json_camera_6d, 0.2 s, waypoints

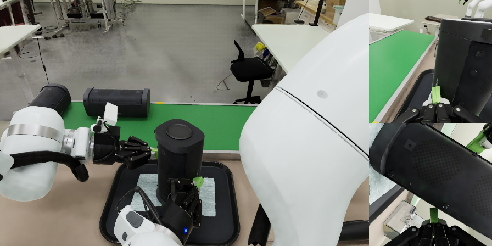R 30 139 567, 41 -41 82, -38 -89 -25, 0. L -65 81 640, 96 11 26, 20 43 -88, 0. Camera 576, 1 -79 -62
{"right": {"position": [0.030, 0.139, 0.567], "rotation": [-0.829, 0.213, 0.517, -0.384, -0.889, -0.250], "gripper": 0.000}, "left": {"position": [-0.065, 0.081, 0.640], "rotation": [0.206, -0.898, -0.389, 0.195, 0.427, -0.883], "gripper": 0.000}}

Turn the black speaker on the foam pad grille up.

{"right": {"position": [0.025, 0.139, 0.571], "rotation": [-0.832, 0.212, 0.513, -0.383, -0.889, -0.253], "gripper": 0.000}, "left": {"position": [-0.063, 0.084, 0.637], "rotation": [0.206, -0.897, -0.391, 0.200, 0.430, -0.880], "gripper": 0.000}}
